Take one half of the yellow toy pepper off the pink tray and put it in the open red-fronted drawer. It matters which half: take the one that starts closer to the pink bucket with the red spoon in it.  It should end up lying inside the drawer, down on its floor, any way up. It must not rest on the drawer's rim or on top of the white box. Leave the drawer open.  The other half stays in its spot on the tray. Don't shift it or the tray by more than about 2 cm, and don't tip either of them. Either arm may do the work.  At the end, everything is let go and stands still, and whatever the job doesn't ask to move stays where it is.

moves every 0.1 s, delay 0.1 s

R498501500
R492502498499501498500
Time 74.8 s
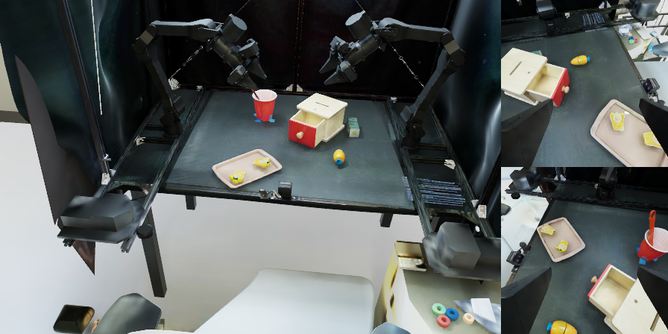C537 R567649570422563498497501600087 L514653565572565477469501405086

R484505496498502496500
R476508493497504495500
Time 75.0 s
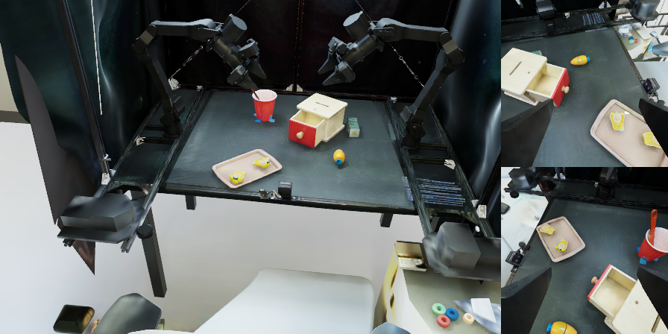C537 R565650570424565498498501600087 L514653565572565477469501405086

R469512491496505493500
R463517488496506492500
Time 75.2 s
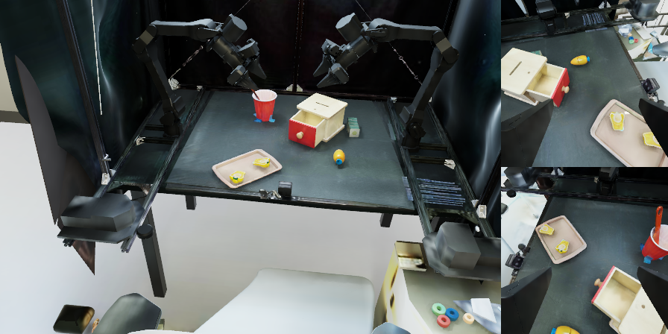C537 R559652568426568498501503600087 L514653565572565477469501405086

R459522485496506491500
R456529483496507490500
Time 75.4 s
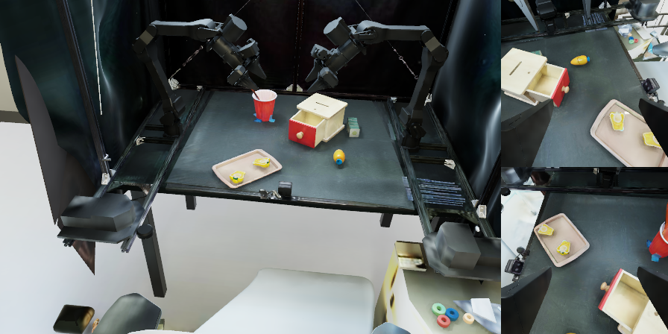C537 R552656565431572499505506600087 L514653565572565477469501405086

R456536480496508490500
R457542477497508490500
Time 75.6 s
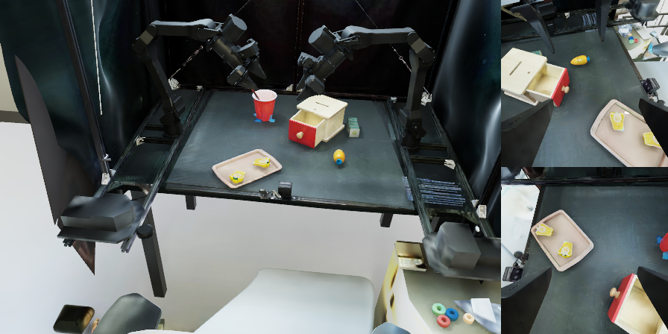C537 R543662562436577501511508599087 L514653565572565477469501405086

R459546476498508490500
R463550476499508490500
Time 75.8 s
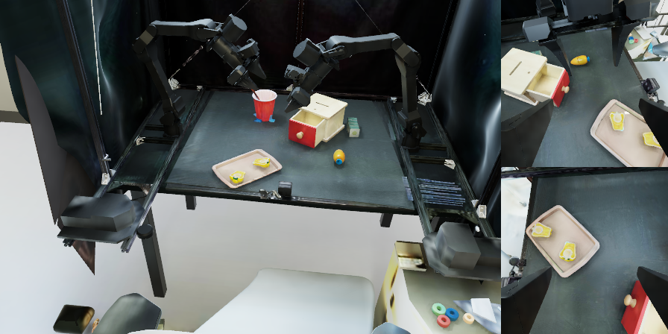C537 R534672557442581503517509598087 L514653565572565477469501405086

R468554475500508491500
R474553476500508492500
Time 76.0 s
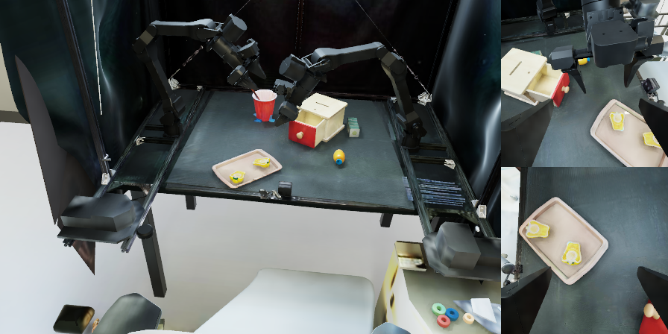C537 R527682552448585506523507597087 L514653565572565477469501405086

R480551478500507493500
R485544482501506495500
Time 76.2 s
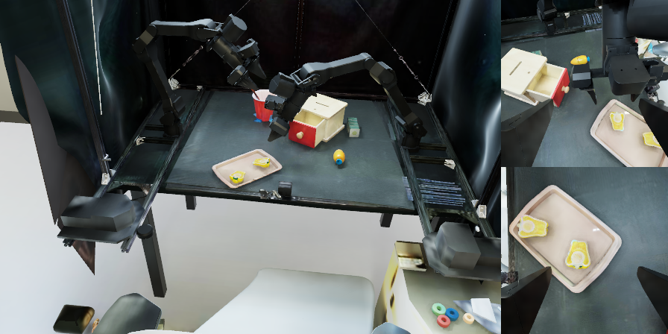C537 R523693547453588509529505596087 L514653565572565477469501405086

R489538484501505496500
R492528489501504497500
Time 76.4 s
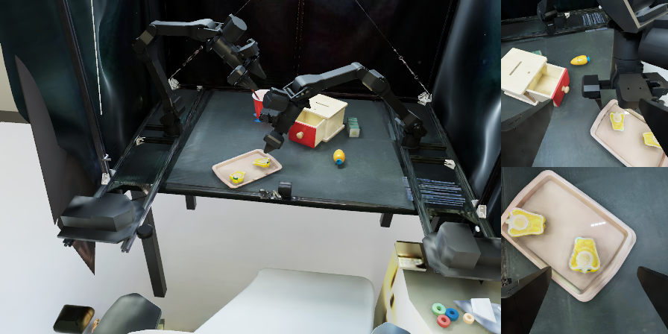C537 R521701544456589511532504595087 L514653565572565477469501405086

R496517494500502498500
R498506499
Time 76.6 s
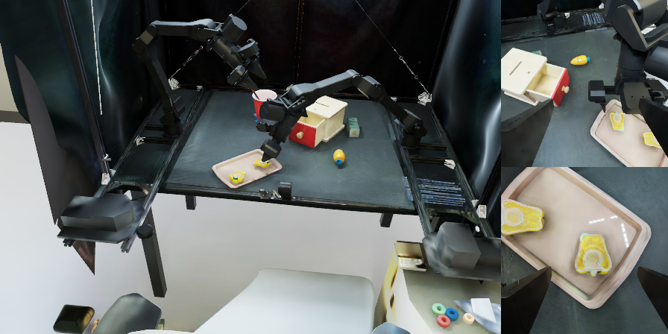C537 R519708541459590513535502594087 L514653565572565477469501405086

hold
hold
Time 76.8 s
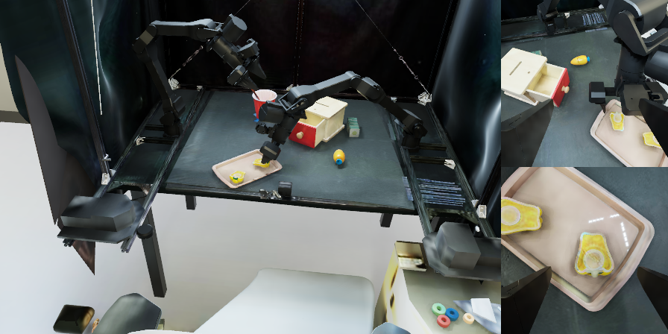C537 R519709541460591513535502594087 L514653565572565477469501405086

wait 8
R497504501500499500484
R495511502501497499484
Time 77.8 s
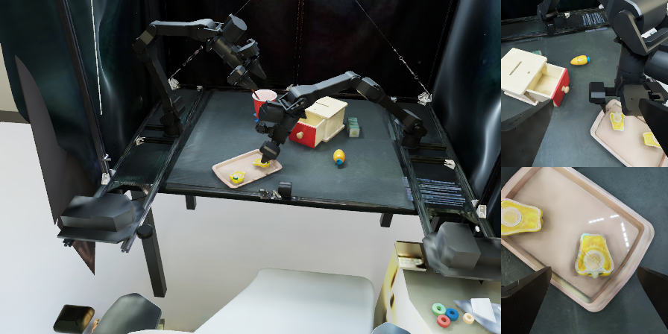C537 R519709541459590513535502594080 L514653565572565477469501405086

R494514504501496499500
R494514504501497499505
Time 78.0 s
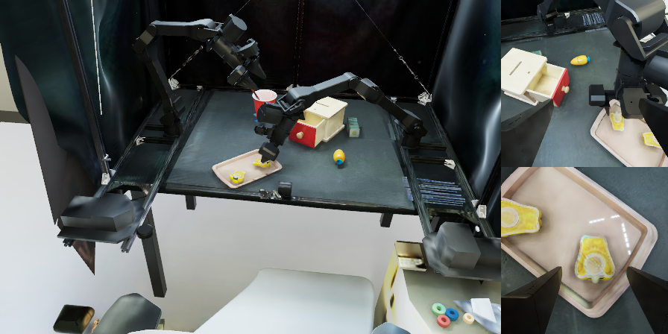C537 R517711542460591513533502594069 L514653565572565477469501405086

R493514503500498499500
R493514502
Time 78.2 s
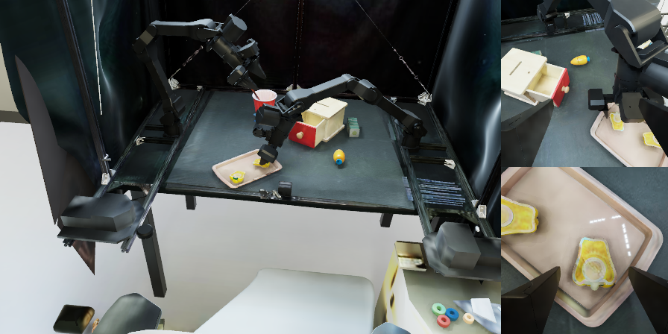C537 R516713543460591512531501595070 L514653565572565477469501405086

R495511503500499500500
R496509502
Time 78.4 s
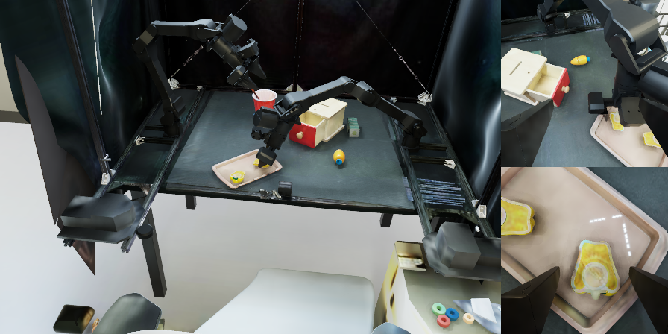C537 R515716543460591512531501595070 L514653565572565477469501405086

R497508501
R498506500
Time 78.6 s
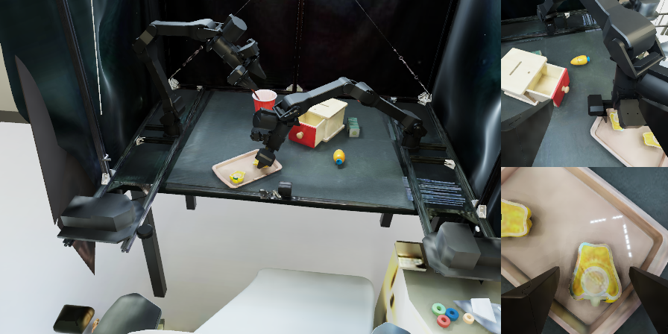C537 R514717543460591511530502595070 L514653565572565477469501405086

R499503501
R499502501
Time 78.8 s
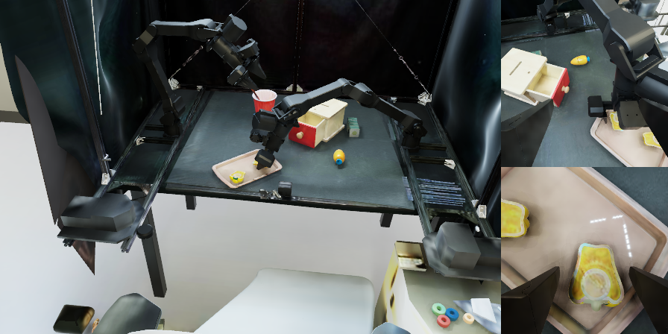C537 R514718543460591511530501595070 L514653565572565477469501405086

R500502501500499499460
R500502501500499499460
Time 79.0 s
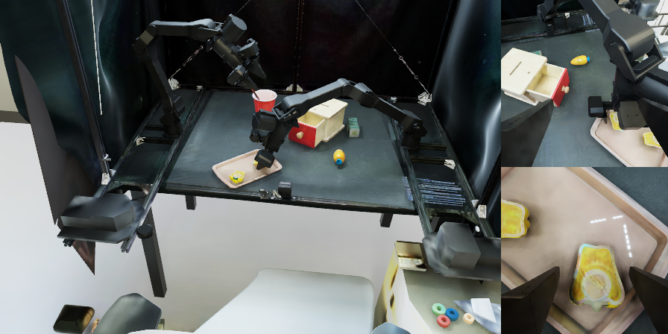C537 R514719543460591511530502595063 L514653565572565477469501405086

R500502501500500500460
R500501500500500500460
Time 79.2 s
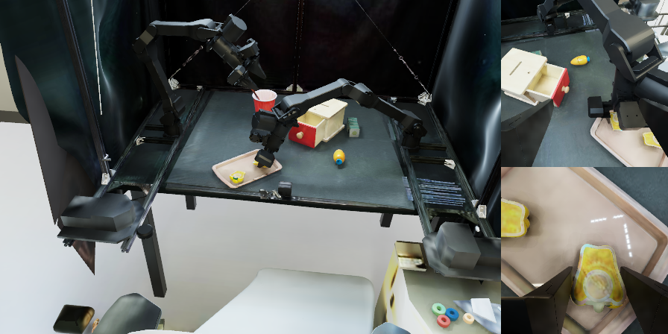C537 R514719543460591511530502596044 L514653565572565477469501405086

R501502500500500499460
R500500500500500500460
